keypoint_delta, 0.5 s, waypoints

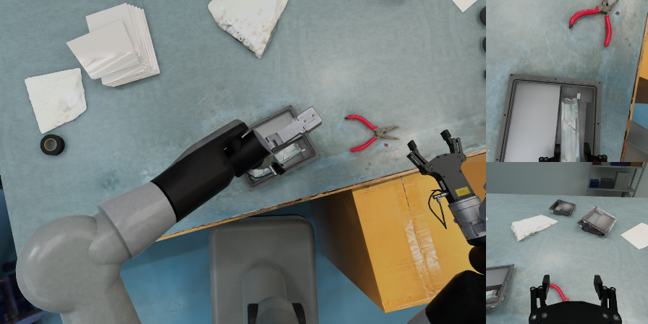R 408 683 84, -27 30 91, 96 -1 29, 69. L 85 848 57, 32 95 2, 55 -17 -82, 37. Camera 908, 0 100 6, 100 0 0

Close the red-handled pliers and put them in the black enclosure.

L500487500504498495496500505
